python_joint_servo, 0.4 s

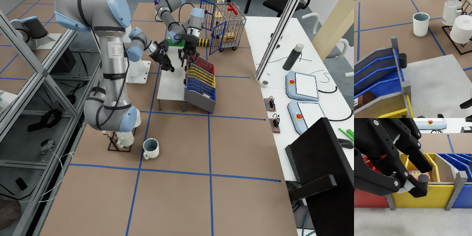R joints 6 -80 137 -100 54 85, 342 -213 225, 65 -1 -76, -1 -100 0, 16. L joints -34 -155 -68 -130 -132 16, 428 -210 252, -18 -62 -77, -96 27 0, 45. Camera 436 -1135 1007, -4 57 -82, 100 7 0
right.servo_j([0.107, -1.397, 2.387, -1.745, 0.935, 1.488])
right.gripper.move(0.016)
left.servo_j([-0.588, -2.706, -1.195, -2.271, -2.311, 0.279])
left.gripper.move(0.045)

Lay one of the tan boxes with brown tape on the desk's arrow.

right.servo_j([0.098, -1.435, 2.403, -1.640, 0.939, 1.370])
left.servo_j([-0.673, -2.569, -1.510, -2.099, -2.333, 0.206])
